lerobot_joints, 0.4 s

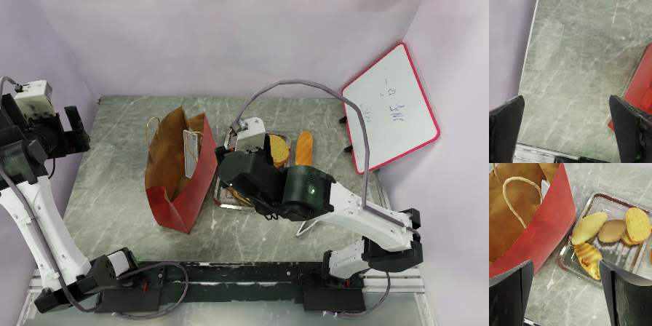R joints 76 84 107 -62 50 31, 189 -14 389, 86 31 -40, 34 -94 0, 62. L joints 26 69 104 -73 12 9, 245 397 382, 79 17 -59, 21 -98 0, 86. Camera -166 -12 971, 51 -3 -86, -1 -100 3
{"right_j1.pos": 76.0, "right_j2.pos": 83.6, "right_j3.pos": 107.2, "right_j4.pos": -61.5, "right_j5.pos": 49.5, "right_j6.pos": 30.8, "right_grip.pos": 71, "left_j1.pos": 25.6, "left_j2.pos": 69.1, "left_j3.pos": 104.2, "left_j4.pos": -72.6, "left_j5.pos": 12.1, "left_j6.pos": 9.3, "left_grip.pos": 99}

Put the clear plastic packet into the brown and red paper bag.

{"right_j1.pos": 74.6, "right_j2.pos": 80.1, "right_j3.pos": 105.8, "right_j4.pos": -62.9, "right_j5.pos": 46.6, "right_j6.pos": 29.0, "right_grip.pos": 100, "left_j1.pos": 25.6, "left_j2.pos": 69.1, "left_j3.pos": 104.2, "left_j4.pos": -72.6, "left_j5.pos": 12.1, "left_j6.pos": 9.3, "left_grip.pos": 100}
